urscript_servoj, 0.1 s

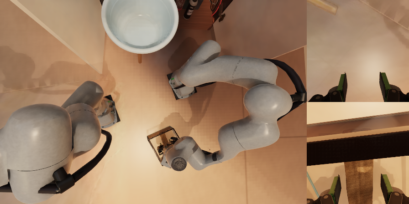R joints 32 -40 119 -134 58 138 -73, -405 -29 26, 1 0 -100, -1 100 0, 65. L joints 30 -34 34 -139 24 119 29, 153 730 344, 4 19 -98, 38 -91 -16, 55. Camera -109 41 962, 1 -10 -100, -35 -93 9
servoj([0.5503, -0.7018, 2.0743, -2.3350, 1.0154, 2.4169, -1.2775]) # right
rq_move(65) # right
servoj([0.5282, -0.5893, 0.5873, -2.4250, 0.4267, 2.0720, 0.5124]) # left
rq_move(95) # left

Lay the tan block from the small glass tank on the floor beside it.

rq_move(76) # right
rq_move(96) # left
